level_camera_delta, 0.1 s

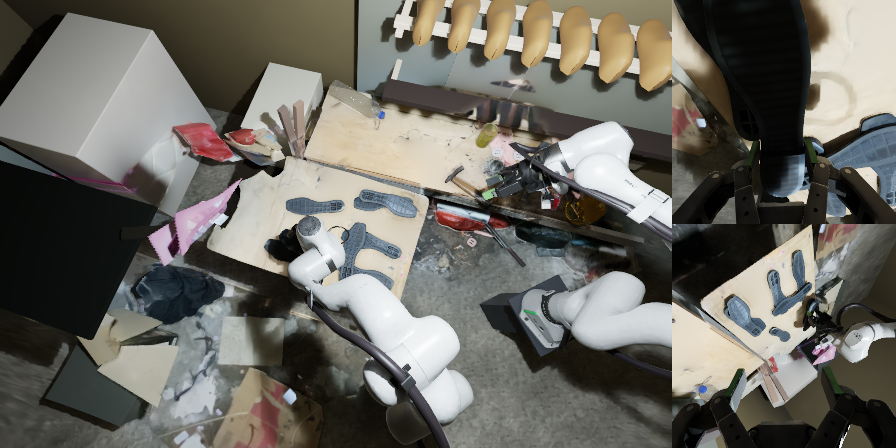R 458 957 324, -68 71 -18, -45 -60 -66, 86. L -66 1267 154, 3 99 -15, 69 9 72, 51. Camera 1349, 0 98 22, 100 0 0

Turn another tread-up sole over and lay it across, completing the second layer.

R500500500500500500499 L541473515500487491460
